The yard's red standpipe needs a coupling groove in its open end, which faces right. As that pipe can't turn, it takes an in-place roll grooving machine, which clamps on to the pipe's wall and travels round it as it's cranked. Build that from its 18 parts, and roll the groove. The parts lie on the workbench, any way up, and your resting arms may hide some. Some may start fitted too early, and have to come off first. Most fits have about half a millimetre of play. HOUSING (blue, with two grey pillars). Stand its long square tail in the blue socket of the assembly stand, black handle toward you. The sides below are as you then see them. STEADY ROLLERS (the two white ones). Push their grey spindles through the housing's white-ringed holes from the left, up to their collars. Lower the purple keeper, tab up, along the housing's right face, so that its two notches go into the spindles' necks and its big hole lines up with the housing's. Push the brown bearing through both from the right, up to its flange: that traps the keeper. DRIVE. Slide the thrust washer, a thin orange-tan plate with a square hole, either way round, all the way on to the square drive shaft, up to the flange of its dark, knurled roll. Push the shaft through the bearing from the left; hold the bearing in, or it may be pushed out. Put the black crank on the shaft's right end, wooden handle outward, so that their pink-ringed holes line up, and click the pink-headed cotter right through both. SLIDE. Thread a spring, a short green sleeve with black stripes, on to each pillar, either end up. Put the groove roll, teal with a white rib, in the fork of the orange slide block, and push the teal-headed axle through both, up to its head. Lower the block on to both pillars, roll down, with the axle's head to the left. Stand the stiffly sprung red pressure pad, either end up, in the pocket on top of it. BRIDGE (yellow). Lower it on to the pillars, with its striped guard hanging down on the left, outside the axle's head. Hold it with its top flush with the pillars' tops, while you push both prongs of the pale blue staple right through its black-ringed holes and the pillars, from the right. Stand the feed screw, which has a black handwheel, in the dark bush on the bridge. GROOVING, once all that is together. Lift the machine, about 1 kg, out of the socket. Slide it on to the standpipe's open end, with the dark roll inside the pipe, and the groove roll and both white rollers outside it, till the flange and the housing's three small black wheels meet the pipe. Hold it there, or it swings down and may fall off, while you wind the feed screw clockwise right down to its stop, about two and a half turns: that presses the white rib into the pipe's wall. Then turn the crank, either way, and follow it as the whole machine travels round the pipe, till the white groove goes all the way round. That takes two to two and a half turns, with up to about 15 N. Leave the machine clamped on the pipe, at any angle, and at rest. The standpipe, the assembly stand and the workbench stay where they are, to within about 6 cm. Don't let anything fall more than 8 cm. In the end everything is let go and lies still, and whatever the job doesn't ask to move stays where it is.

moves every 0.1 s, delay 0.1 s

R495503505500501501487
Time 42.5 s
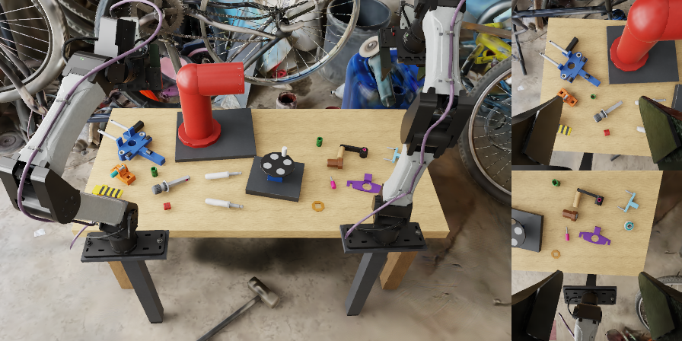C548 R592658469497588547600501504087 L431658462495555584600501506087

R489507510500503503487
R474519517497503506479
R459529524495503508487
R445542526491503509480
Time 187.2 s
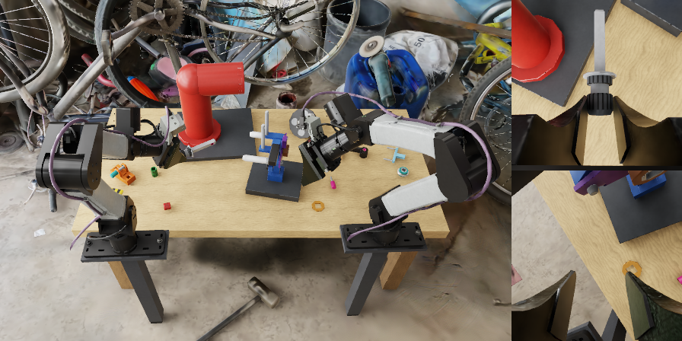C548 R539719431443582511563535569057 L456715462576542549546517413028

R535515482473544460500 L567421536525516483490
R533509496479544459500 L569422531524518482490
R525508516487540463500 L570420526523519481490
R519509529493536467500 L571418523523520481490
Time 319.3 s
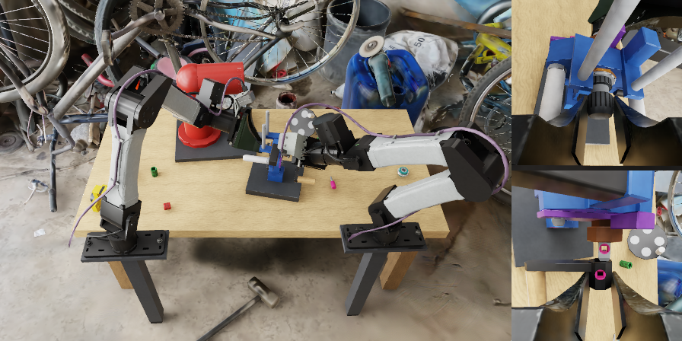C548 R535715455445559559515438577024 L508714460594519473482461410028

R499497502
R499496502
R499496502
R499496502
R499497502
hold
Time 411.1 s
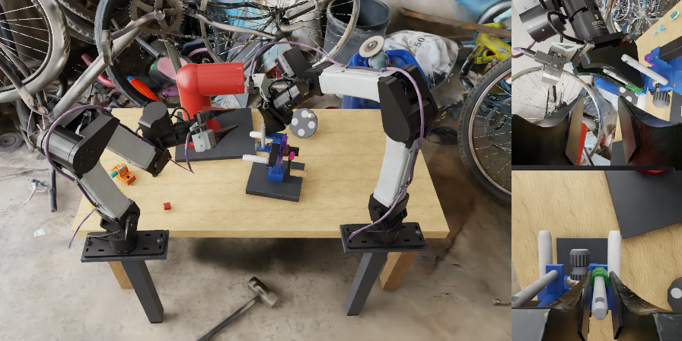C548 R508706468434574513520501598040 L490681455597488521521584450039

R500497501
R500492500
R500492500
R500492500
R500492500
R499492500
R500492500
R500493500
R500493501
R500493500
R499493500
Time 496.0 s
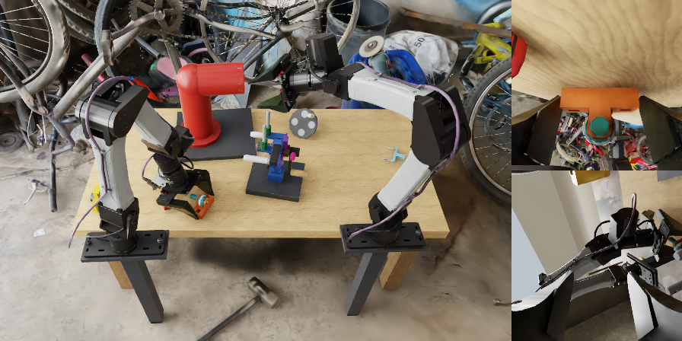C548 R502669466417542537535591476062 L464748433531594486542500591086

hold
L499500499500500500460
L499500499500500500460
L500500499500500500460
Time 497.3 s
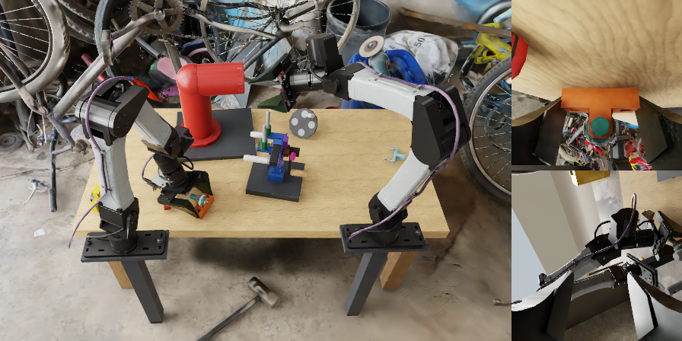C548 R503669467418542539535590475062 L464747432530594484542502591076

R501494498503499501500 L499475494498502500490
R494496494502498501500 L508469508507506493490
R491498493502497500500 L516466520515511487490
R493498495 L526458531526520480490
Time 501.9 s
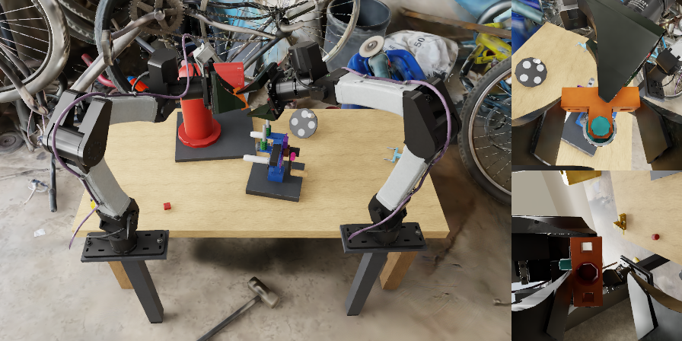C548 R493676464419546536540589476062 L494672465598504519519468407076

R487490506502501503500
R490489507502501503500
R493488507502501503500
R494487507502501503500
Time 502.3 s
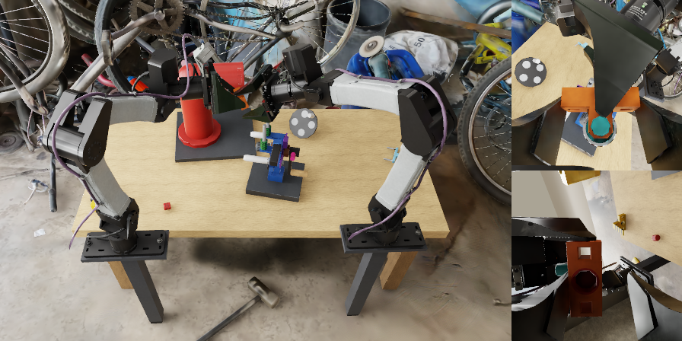C548 R491677464419547536540588476062 L494672464598504519519468407076

R495486507502501503500
R495486507502501503500
R496487506502501503500
R497490505502501503500
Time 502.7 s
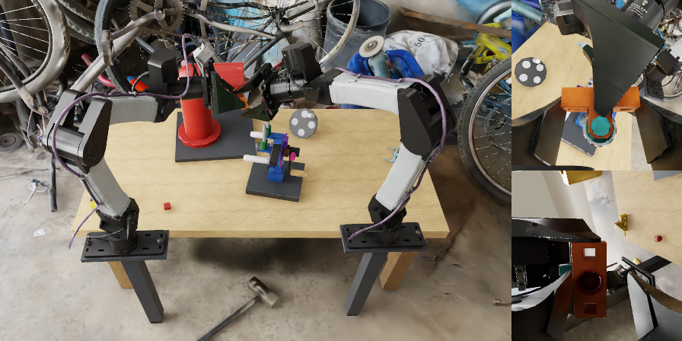C548 R490675465418545537538589477062 L494672464598504519519468407076

R498495503
R499498502
hold
hold
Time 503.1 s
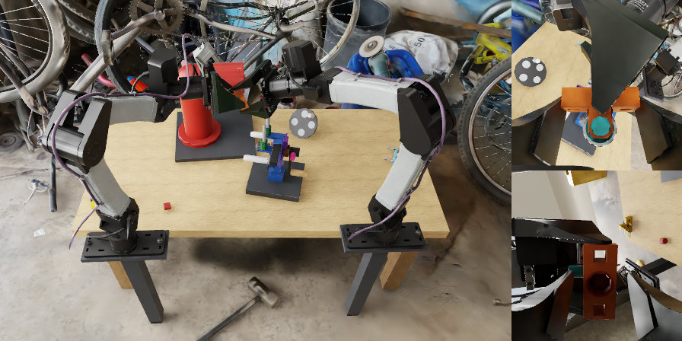C548 R490674466418543538537590477062 L494672464598504519519468407076

hold
R500500500500500500460
R500500500500500500460
R500500500500500500460
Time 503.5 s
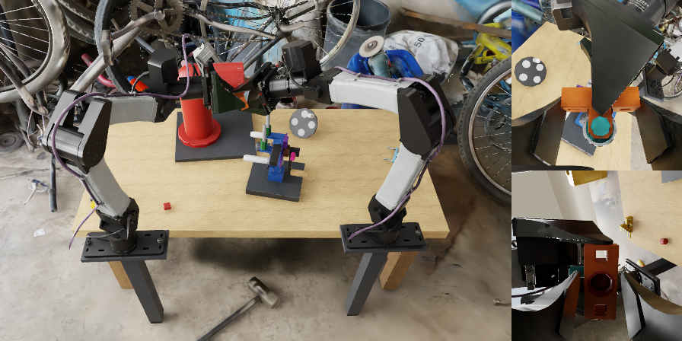C548 R490674466418543538537590477032 L494672464598504519519468407076

R500499500500500500469
R500499500500500500469
R500499500500500500469
hold
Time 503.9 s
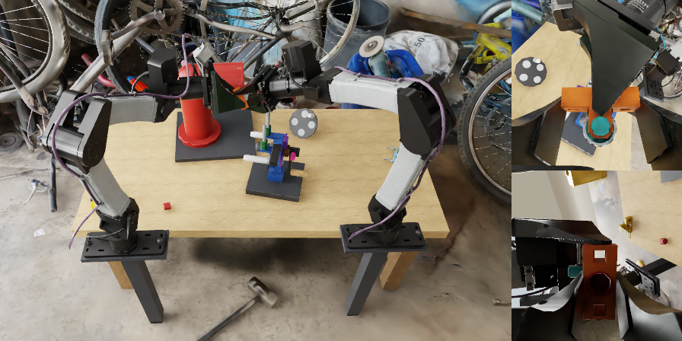C548 R490674466418543538537590477032 L494672464598504519519468407076

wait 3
L500501500500500500514
L500501500500500500511
L500501500500500500511
hold
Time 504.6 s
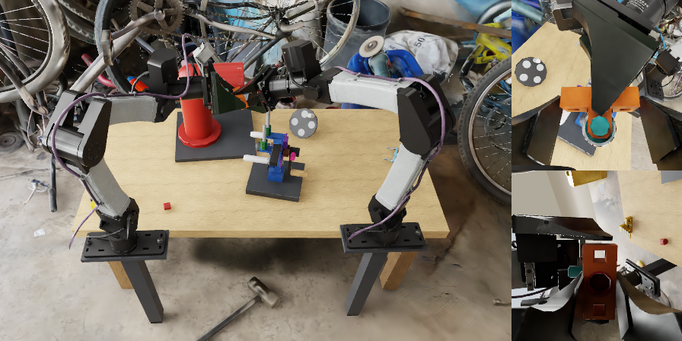C548 R490674466418543538537590478032 L494672464598504519519468407086

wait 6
L494500499499501501500
L488500497
L482498497498501501500
L478496495498502501500
L477497495497502501500
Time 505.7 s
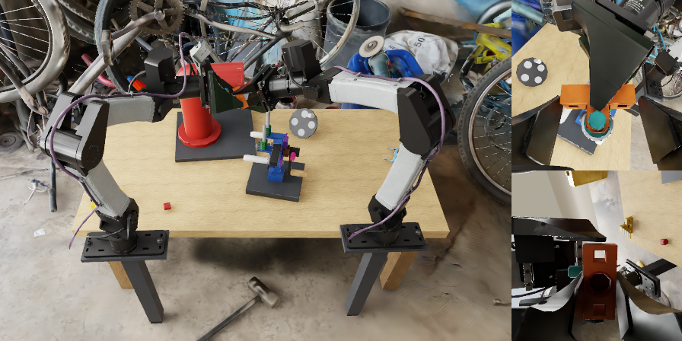C548 R490674466418543538537590478032 L491670464598503520520469407086

L478499494496502502500
L478497496497501502500
L478495499498500502500
L480483515506493501500
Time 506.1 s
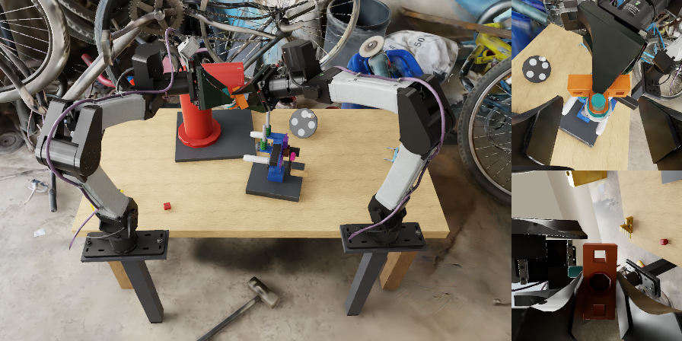C548 R490674466418543538537590478032 L484667464598503521521468408086

L482471529513486500500
L488451517524477497500
L491435502532468495500
L493455471532470493500
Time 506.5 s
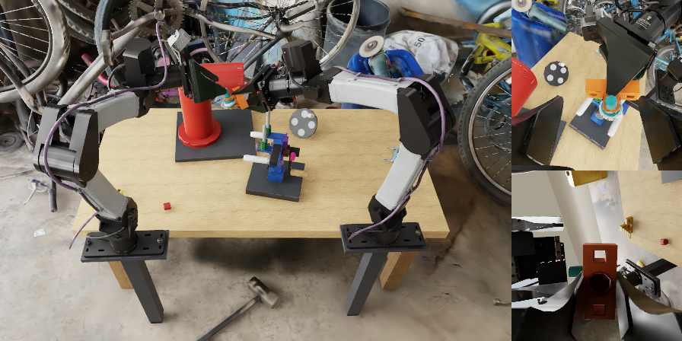C548 R490674466418543538537590478032 L481657467592497538537481409086

L494487450527475492500
L491527456516480494500
L490541466509484495500
L490538481507487496500
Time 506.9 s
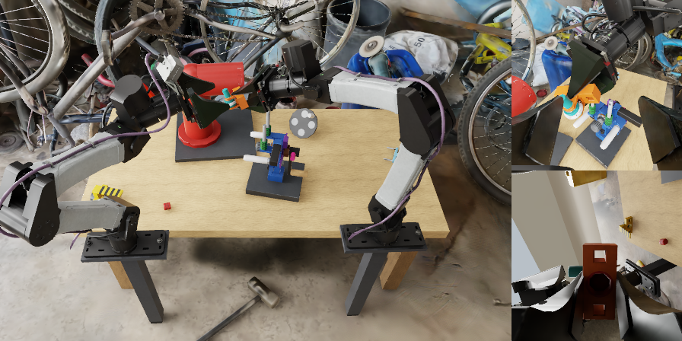C548 R490674466418543538537590477032 L482661445586482547547497412086

L491532487506490497500
L493522496505493499500
L495517500503495500500
L496505503503496500500
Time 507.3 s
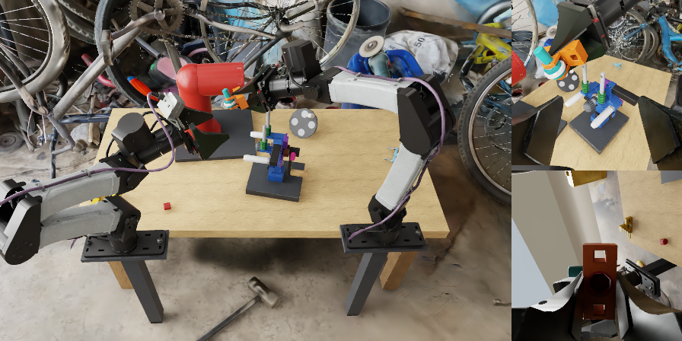C548 R490674466418543538537590477032 L480674440584483551551496414086

L498499503504497500500
R501502499499500499490 L498494503504498499500
R502505499 L498494503504498499500
R504507498497501495490 L499495503504498500500
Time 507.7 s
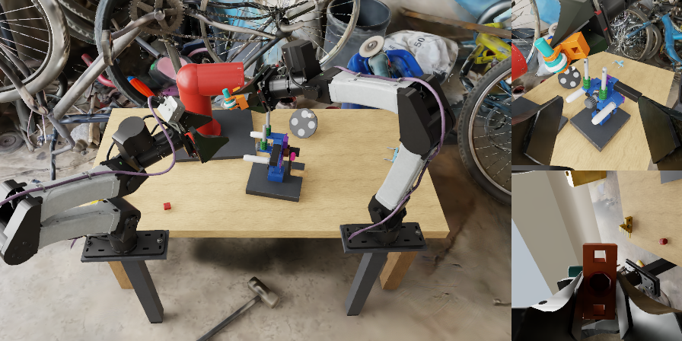C548 R490674466418544538538590477032 L480675440584483552552496415086

R506509498496502491490 L499495503504498500500
R511511497494504484490 L499497503503499500500
R514510498495506479490 L499497502
R519510496496507472490 L499498501
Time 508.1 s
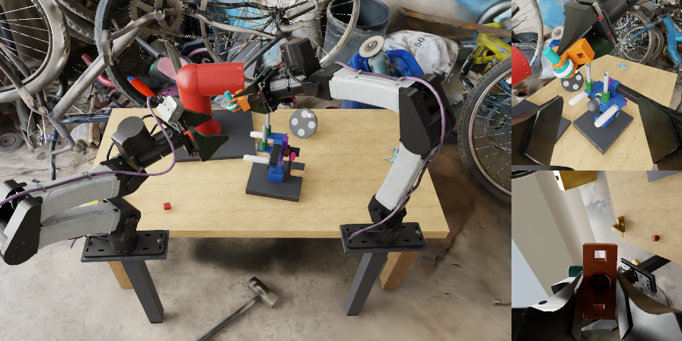C548 R492674465424553538545585471032 L480673440583480552553499415086

R525515495496508465490
R530518494498507460490
R534520494500507457490
R539522493502506455490
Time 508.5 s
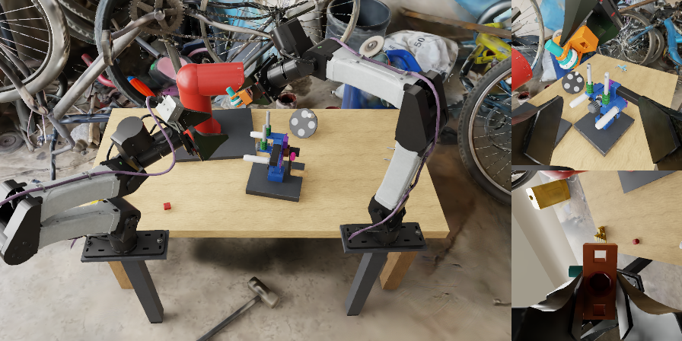C548 R495670464444571543564570469032 L480673440583480552553499415086

R543522494504504453490
R544521496507502451490
R545520497509501450490
R541520498510499452490
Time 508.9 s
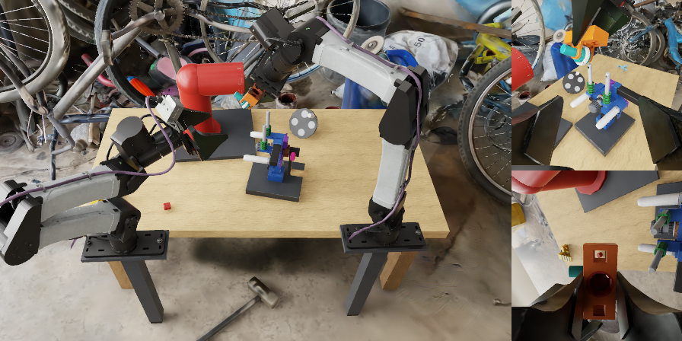C548 R501670463473582550585545472032 L480673440583480552553499415086

R538519500511498455490
R533519502510498461490
R527517503510497466490
R521516504509497472490
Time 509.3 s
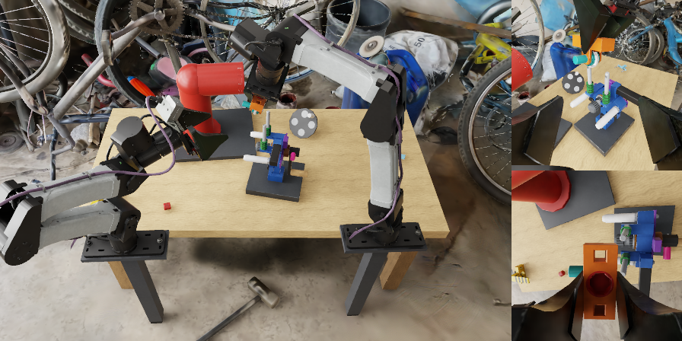C548 R505674462499581559596517478032 L480673440583480552553500415086

R515514505508497477490
R512517505507498482490
R510521505505499485490
R513525502502499486490
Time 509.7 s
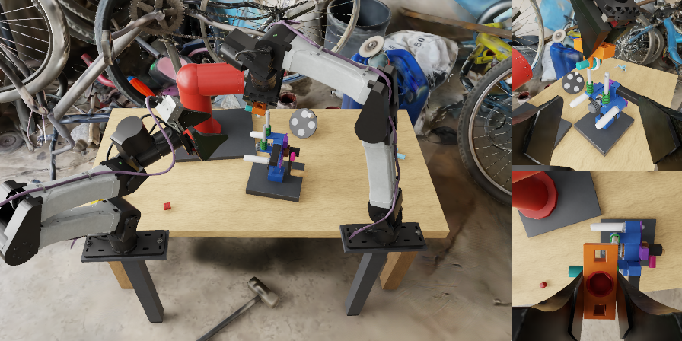C548 R506677462506578563598508481032 L480673440583480552553500415086

R513526501501499487490
R512520502501499489490
R510512502502499491490
R508507503502499493490
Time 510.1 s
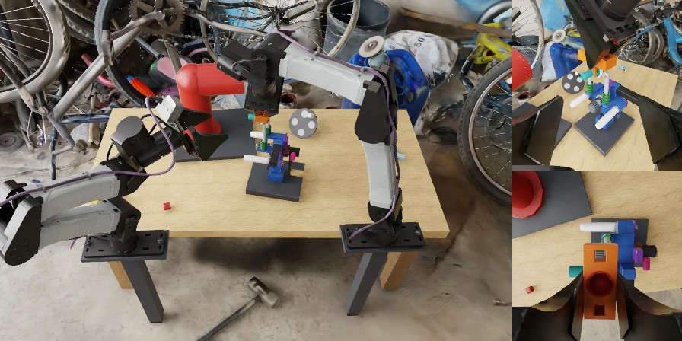C548 R507681462509578562598504481032 L480673440583480552553500415086

R509506503502499493490
R510506502502499492490
R510507502502499492490
R509505501502500493490
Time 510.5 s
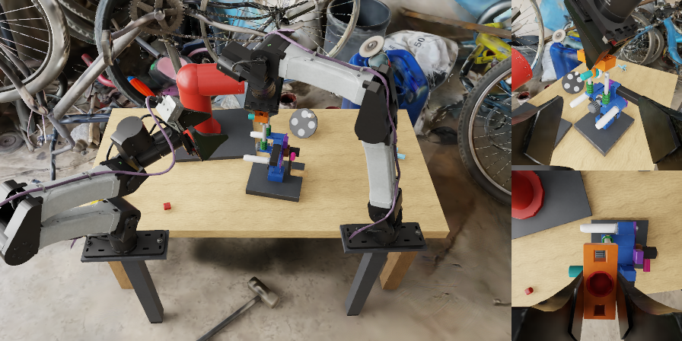C548 R508682462510577563598502482032 L480673440583480552553500415086

R506503501501500495490
R504501500501500497490
R503502499
R503502499
